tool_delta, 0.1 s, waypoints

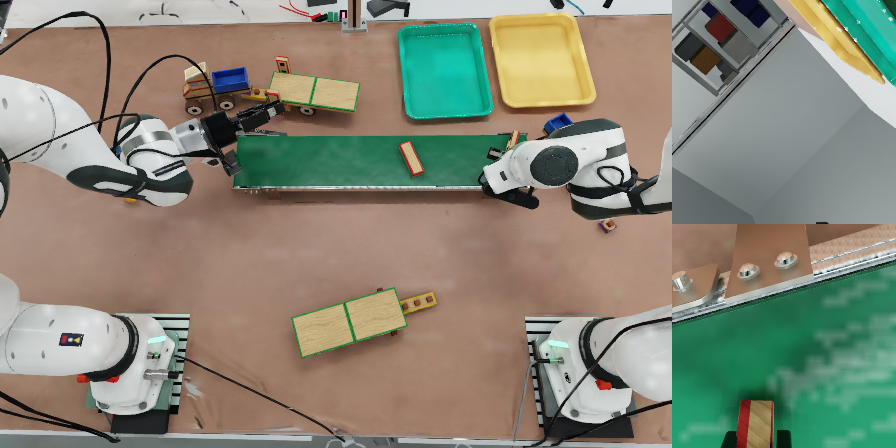R 400 924 470, 16 87 47, -94 -1 34, 19. L -162 772 538, 91 0 41, -29 71 65, 53. Camera 1024, -4 95 31, 100 4 0

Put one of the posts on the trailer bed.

R502498497500500500481 L470432504506510514501
